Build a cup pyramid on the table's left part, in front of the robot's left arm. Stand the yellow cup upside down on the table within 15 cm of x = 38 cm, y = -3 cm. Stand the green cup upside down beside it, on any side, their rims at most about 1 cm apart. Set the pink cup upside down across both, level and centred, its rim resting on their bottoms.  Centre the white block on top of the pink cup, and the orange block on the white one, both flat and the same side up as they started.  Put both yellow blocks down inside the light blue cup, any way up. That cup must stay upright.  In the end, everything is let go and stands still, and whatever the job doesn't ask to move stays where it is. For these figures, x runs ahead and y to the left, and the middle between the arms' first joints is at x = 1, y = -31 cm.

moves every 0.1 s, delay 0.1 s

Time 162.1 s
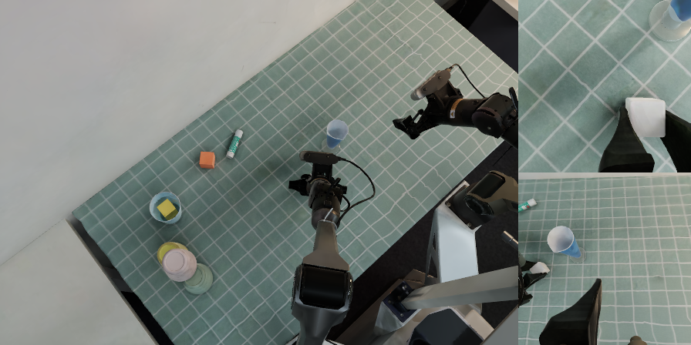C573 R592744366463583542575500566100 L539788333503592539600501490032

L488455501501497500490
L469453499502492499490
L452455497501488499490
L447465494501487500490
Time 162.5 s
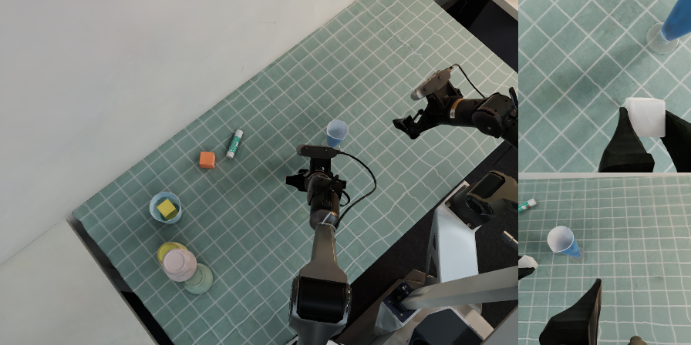C573 R592744366463583542575500566100 L534776333501592539600501494032

L451472493501488500490
L456476492501489500490
L471483494501493500490
L472482493501493499490
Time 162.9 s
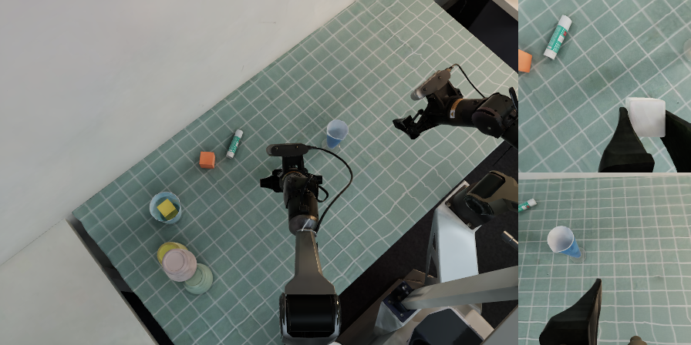C573 R592744366463583542575500566100 L517768331495592539600501509032

L469480491501492499490
L462477488501490500490
L471481491501492500490
L472481490502492500490
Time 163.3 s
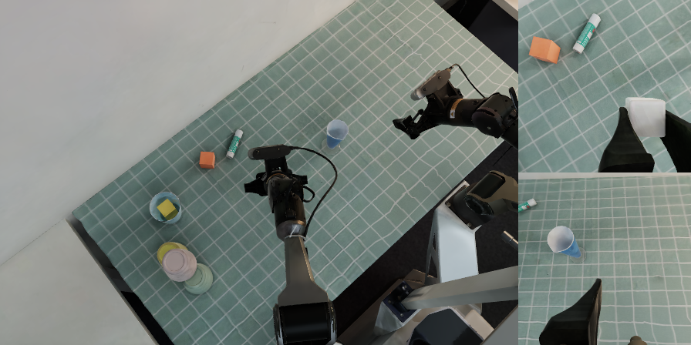C573 R592744366463583542575500566100 L509764328492592539599501517032

L469480487502491500490
L464478483502490500490
L472483486501492500490
L474484485501492500490
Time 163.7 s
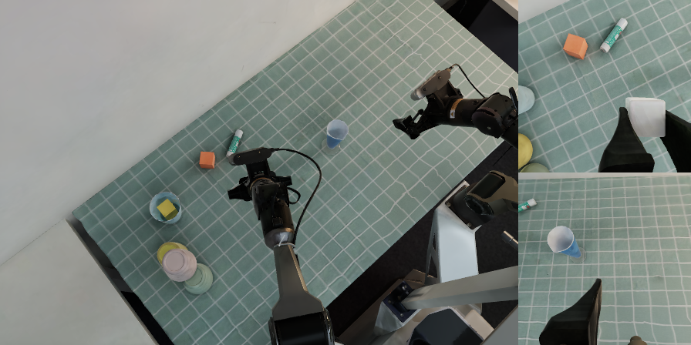C573 R592744366463583542575500566100 L499759324488591539596501526032

L472482482501491499490
L467479478501490499490
L475483483501492500490
L476482482501492500490
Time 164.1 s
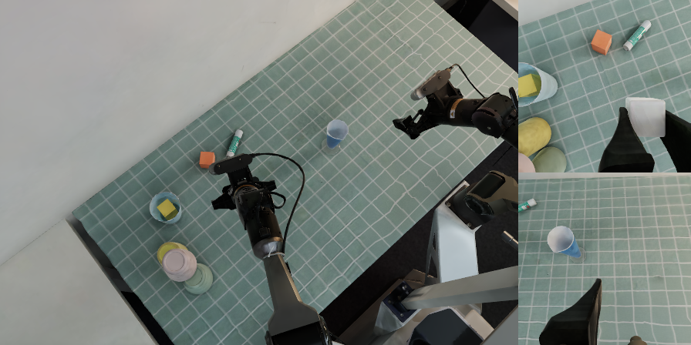C573 R592744366463583542575500566100 L490755319485591538593501536032

L475480480501491500490
L469478475501490500490
L477482481502492500490
L479482479502492500490
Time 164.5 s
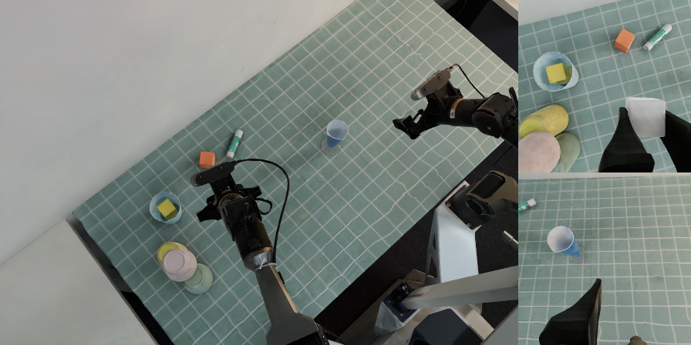C573 R592744366463583542575500566100 L481750312481591536589501545032

L478481476502491500490
L474479470501489500490
L480484477501492500490
L482483476501492500490
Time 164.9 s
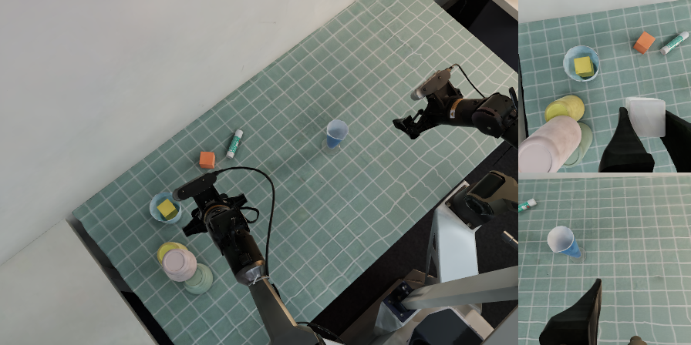C573 R592744366463583542575500566100 L474745305477591535584501554032

L481481472502491500490
L479478467502490500490
L484482475502492501490
L486483474501492501490
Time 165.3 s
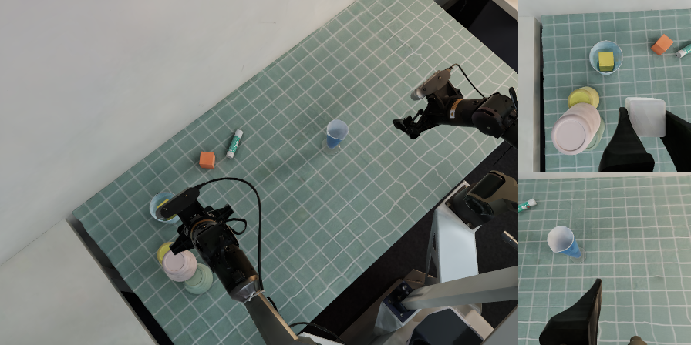C573 R592744366463583542575500566100 L467741296473591533579501562032

L486482470502491500490
L483480464501489500490
L488484473501492500490
L491490475501492500490
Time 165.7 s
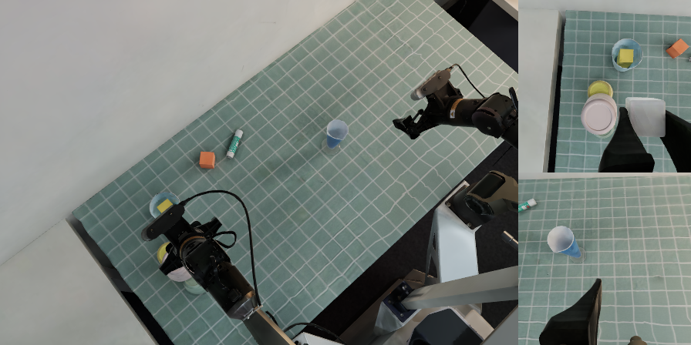C573 R592744366463583542575500566100 L462736287470590531572501570032

L493496475501493500490
L493498475500493499490
L494500477500493499490
L497500485500496499490
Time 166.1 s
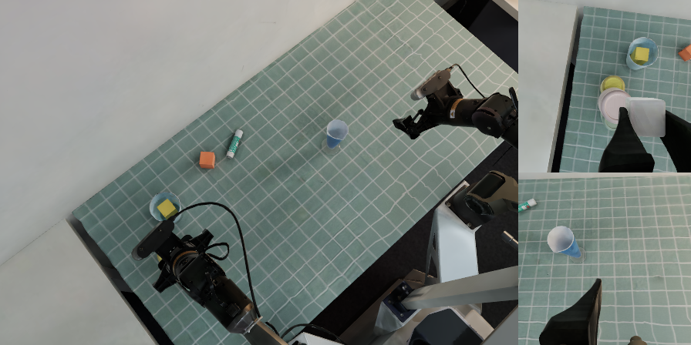C573 R592744366463583542575500566100 L459735279467590528566501575032

L500504491500498498490
L502508495
L502509497499499498490
L501509498
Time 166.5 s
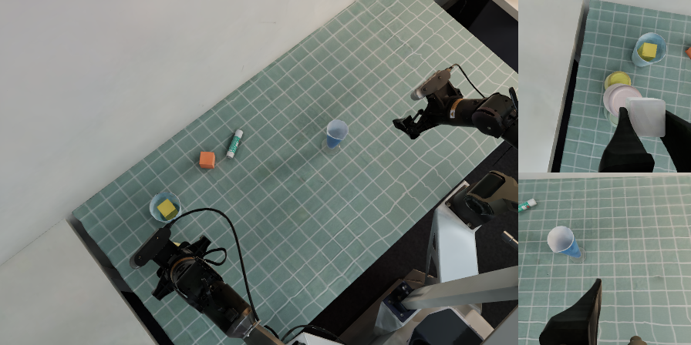C573 R592744366463583542575500566100 L459737277468591526564500577032

L500507499
L499509499500499499490
L498508499
L498504500
